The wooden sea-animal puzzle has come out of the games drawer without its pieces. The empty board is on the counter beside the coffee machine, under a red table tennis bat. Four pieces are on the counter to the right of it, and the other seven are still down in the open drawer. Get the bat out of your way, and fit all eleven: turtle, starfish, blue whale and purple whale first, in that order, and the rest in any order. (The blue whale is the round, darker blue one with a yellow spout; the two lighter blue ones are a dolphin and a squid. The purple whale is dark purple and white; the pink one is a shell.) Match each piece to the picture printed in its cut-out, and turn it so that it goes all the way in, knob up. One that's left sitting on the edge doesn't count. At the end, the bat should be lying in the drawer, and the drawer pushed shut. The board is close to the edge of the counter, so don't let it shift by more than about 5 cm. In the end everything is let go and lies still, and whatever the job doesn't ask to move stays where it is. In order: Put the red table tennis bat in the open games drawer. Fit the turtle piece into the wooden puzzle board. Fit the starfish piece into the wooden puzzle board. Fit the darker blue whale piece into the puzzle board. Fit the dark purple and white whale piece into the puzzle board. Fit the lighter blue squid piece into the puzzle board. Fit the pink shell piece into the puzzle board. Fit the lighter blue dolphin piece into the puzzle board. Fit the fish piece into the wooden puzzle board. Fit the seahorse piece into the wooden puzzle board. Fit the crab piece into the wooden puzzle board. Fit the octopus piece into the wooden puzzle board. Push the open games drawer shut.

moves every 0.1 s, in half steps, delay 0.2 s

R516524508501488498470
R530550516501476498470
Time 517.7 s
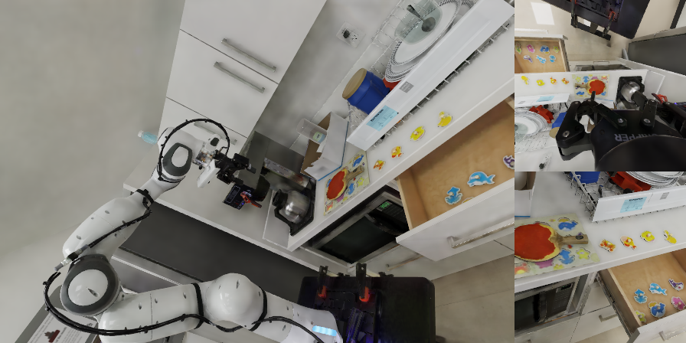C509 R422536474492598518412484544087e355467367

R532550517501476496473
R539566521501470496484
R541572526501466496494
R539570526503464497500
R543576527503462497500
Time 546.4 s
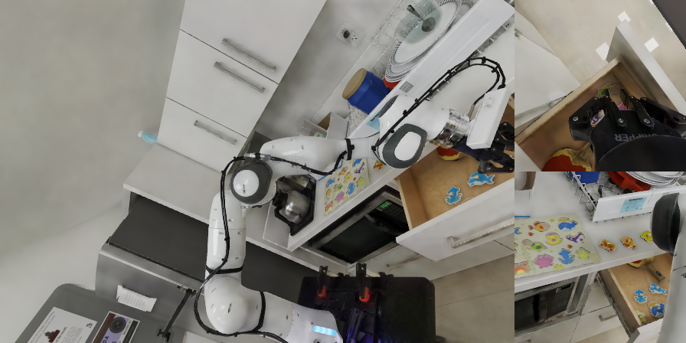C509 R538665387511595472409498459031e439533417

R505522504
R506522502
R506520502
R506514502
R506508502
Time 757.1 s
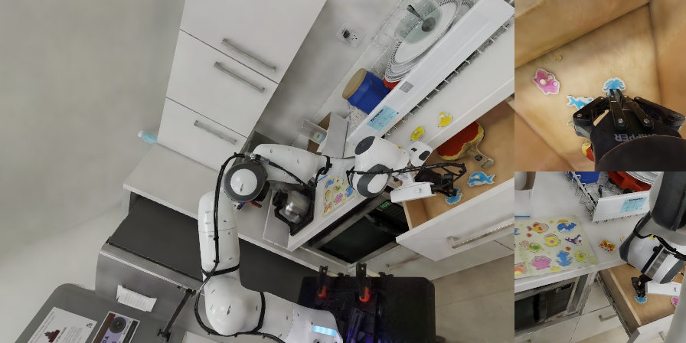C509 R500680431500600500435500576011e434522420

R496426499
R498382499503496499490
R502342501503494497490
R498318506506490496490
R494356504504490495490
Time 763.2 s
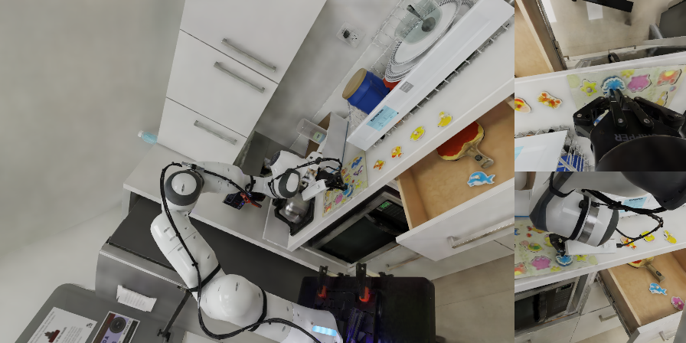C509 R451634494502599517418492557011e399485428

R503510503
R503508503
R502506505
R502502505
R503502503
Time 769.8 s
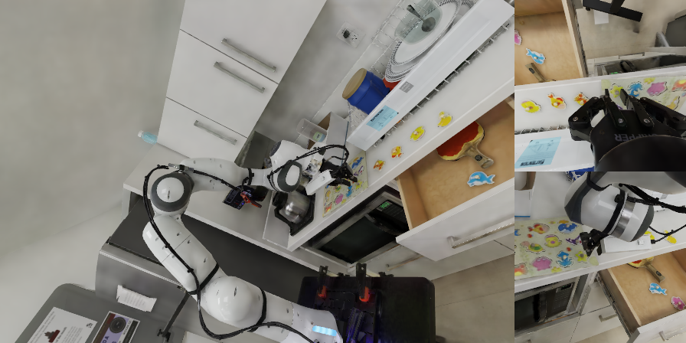C509 R465627474503599513416496554032e400480419

R548496437500486500500
R550496436500486500500
R555496429500486500500
R547496443500488500500
R552496443500486500500
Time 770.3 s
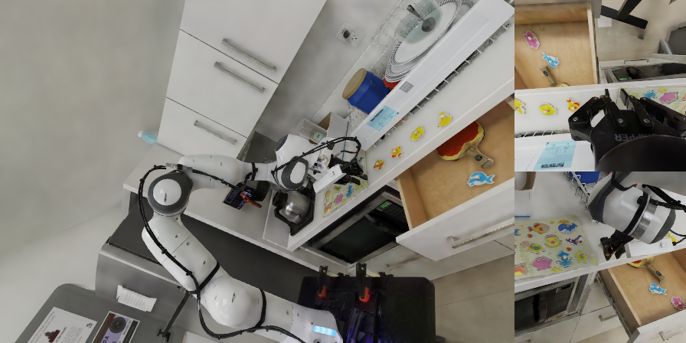C509 R473627461502599511413496550032e403480414

R556496442498486499500
R563498436498484499500
R556498449500486500500
R557500445500486500500
R561504442500486500500
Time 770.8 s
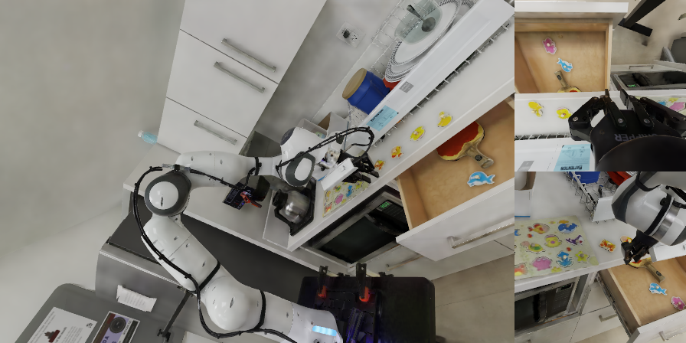C509 R481627448502600509411497546032e406480410

R568506434498486499500
R560508448498488499500
R564512445498488499500
R566514444498486499500
R572516435498484499500
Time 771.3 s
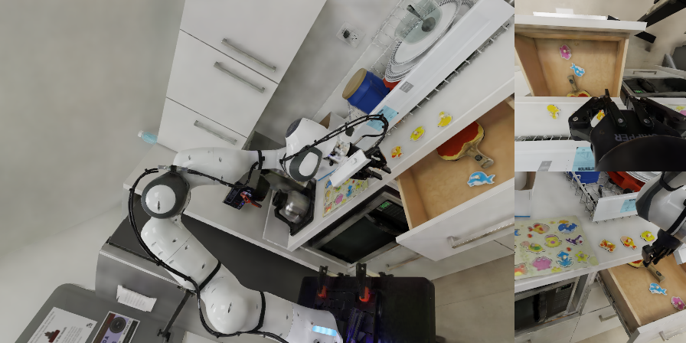C509 R489625436502600508410498543032e409480406

R564516445500486500500
R564518443500486500500
R568520440500486500500
R574522434498486499500
R566522446498488499500
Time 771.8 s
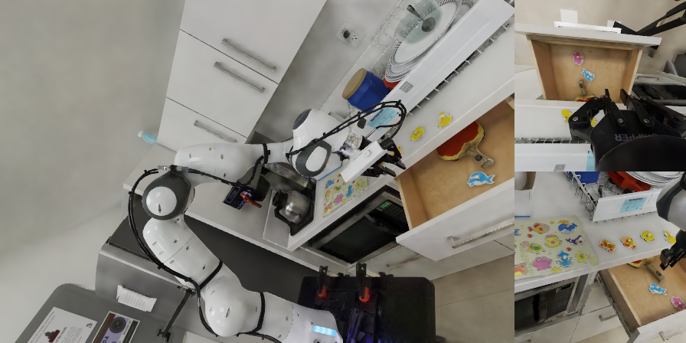C509 R498625424501600507408499538032e413482403

R566532446498486499500
R566540444499486502500
R571548437499484502500
R564544450500488500500
R563558453498486499500
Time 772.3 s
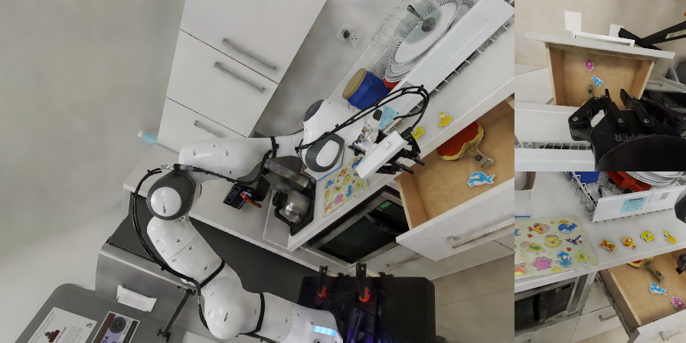C509 R506628413501600505406499534032e418486401

R559570456498486499500
R560582454498484499500
R555574463500486500500
R553584469500486500500
R550594476501486498500
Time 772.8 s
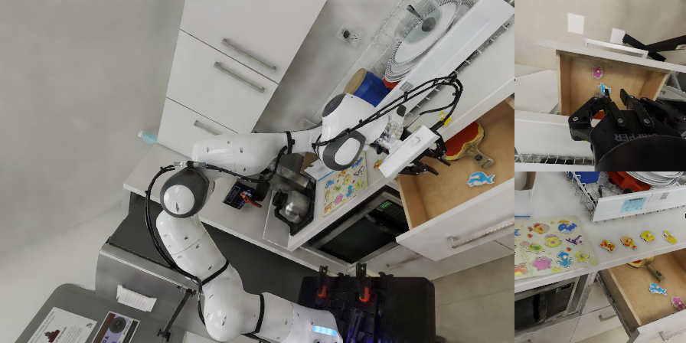C509 R512636403499600502405499530032e425493399

R548604482501486498500
R543592489501488496500
R539598493501488496500
R537598499502488494500
R534598500502488494500
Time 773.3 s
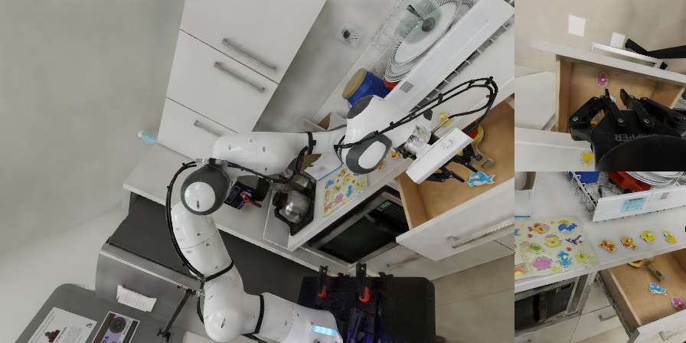C509 R516649398497600500403498526032e433503399

R532594501502488494500
R529574503504490495500
R528564504504492495500
R528554504506492496500
R528550504505492493500
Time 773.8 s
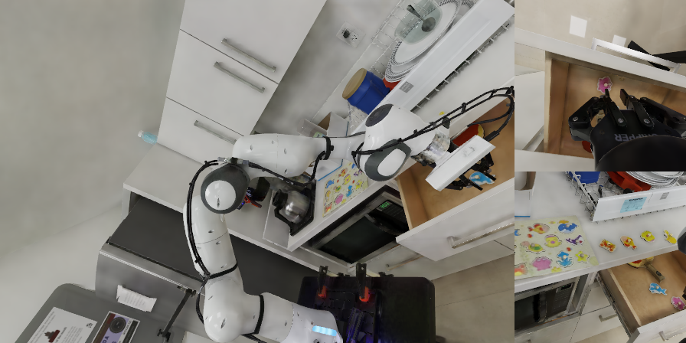C509 R516661397497600498403498522032e437512400

R526548506507494494500
R524548505505494493500
R521546506506494496500
R521544506506494496500
R521544506506494496500
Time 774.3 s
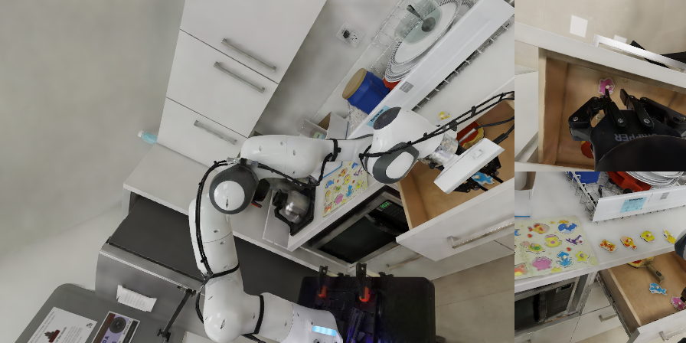C509 R517666397497600498402498521032e439516400

R521538506506494496500
R521532506505494493500
R521528506505494493500
R519524505507494494500
R518524505506496496500
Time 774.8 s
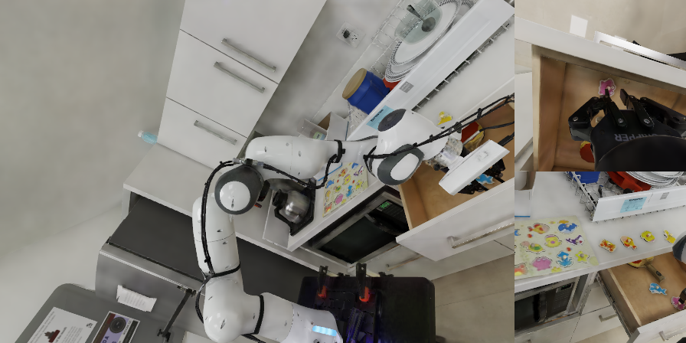C509 R518668397497600497402498521032e440519399

R518522505506496496500
R516520504506496496500
R512516502
R507510503
R503502503
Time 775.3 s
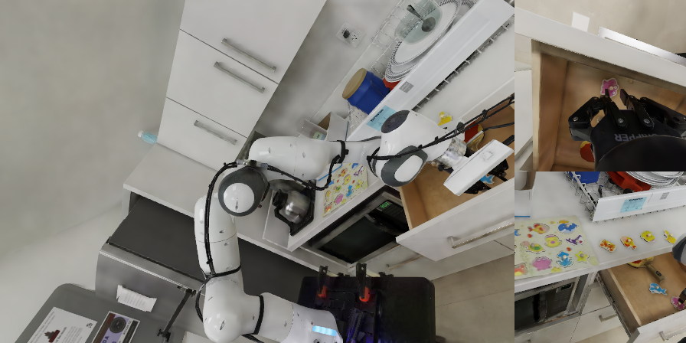C509 R519671397499600500402499518032e441521398

R500498504
R499496504
R497496503
R496496500
R496496500
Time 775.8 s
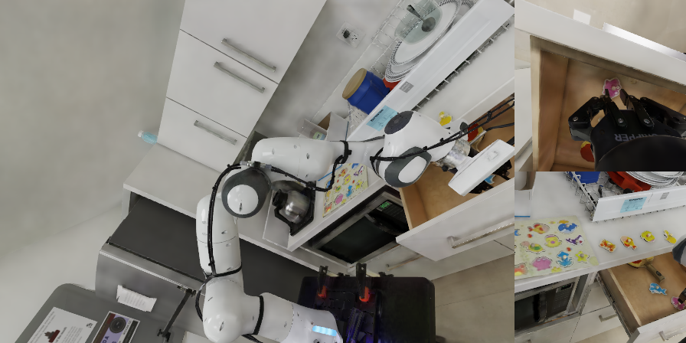C509 R520672398500600500402500518032e442522397

R496496500
R496496500
R496496500
R496496500
R494510500
R494520498
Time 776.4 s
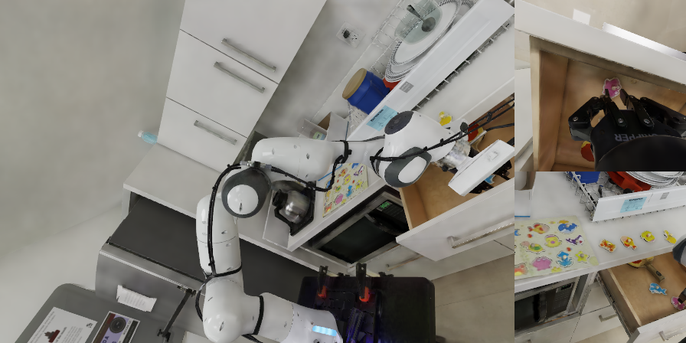C509 R520672398500600501402500518032e442522397

R494522498
R494528498
R498530499
R501532498
R504532500
R508532501
R510532502
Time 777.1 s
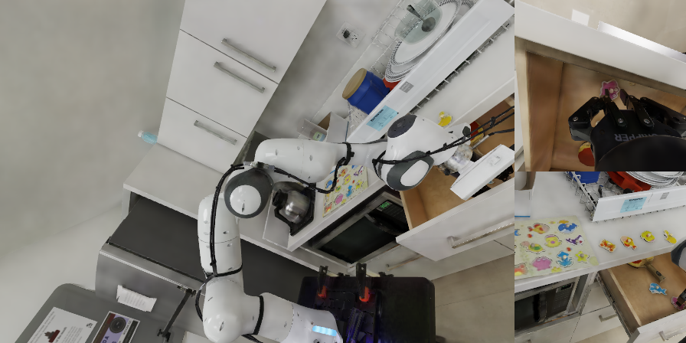C509 R518675397499600500402499518032e442524398

R512528502
R512522502
R512518502
R512514502
R512512502
